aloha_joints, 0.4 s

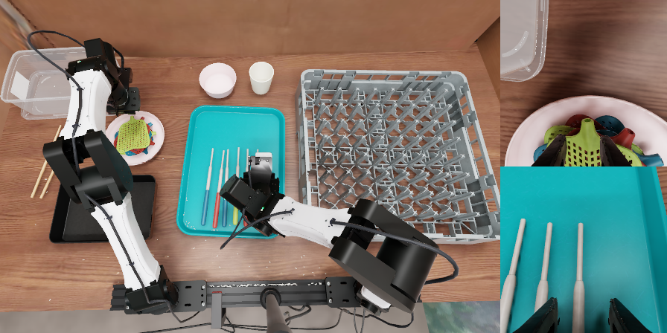R joints 55 108 52 -7 39 48, 315 7 44, 73 -5 -68, -5 -100 1, 31. L joints 13 141 126 -61 -7 10, 518 396 72, 20 17 -96, 8 -98 -15, 23. Camera 70 35 793, 33 0 -94, -2 -100 -1
[0.226, 2.460, 2.207, -1.072, -0.127, 0.181, 0.25, 0.955, 1.886, 0.904, -0.114, 0.684, 0.843, 0.33]

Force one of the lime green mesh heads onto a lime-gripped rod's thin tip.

[0.224, 2.481, 2.141, -1.008, -0.143, 0.183, 0.25, 0.955, 1.886, 0.904, -0.114, 0.684, 0.843, 0.33]
